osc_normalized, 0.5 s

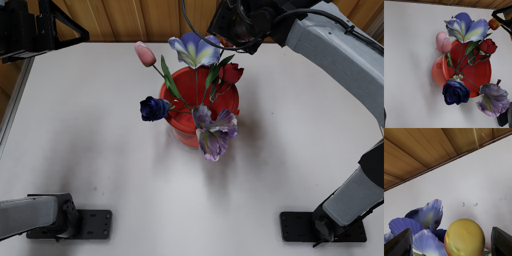R 392 -73 264, 65 14 -75, -23 -90 -37, 64. L 243 224 387, 49 -53 -69, -23 -84 48, 98. Camera -81 6 719, 44 1 -90, 1 -100 0

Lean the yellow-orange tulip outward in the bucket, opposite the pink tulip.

[0.006, 0.002, -0.008, -0.006, 0.002, -0.004, 0.56, 0.000, 0.000, 0.000, 0.000, 0.000, 0.000, -1.00]
